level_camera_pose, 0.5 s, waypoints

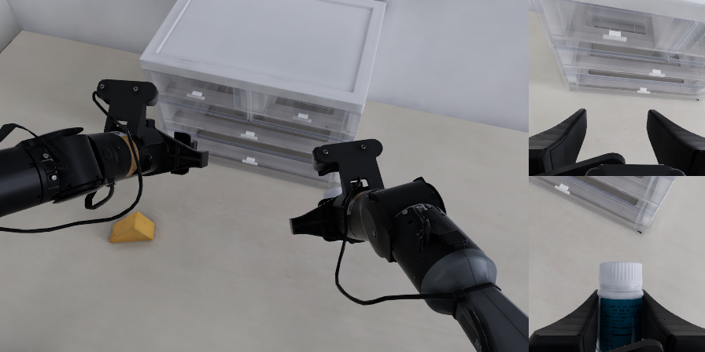R 108 547 298, -8 88 48, 99 0 17, 32. L -135 504 391, 27 70 66, 96 -12 -26, 55. Camera 692, 0 83 56, 100 0 0
R527637324492588548599500517032 L466626348527570566596488474055

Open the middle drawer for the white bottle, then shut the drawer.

R533628324504585552600499493027 L482638354521573565596497472054
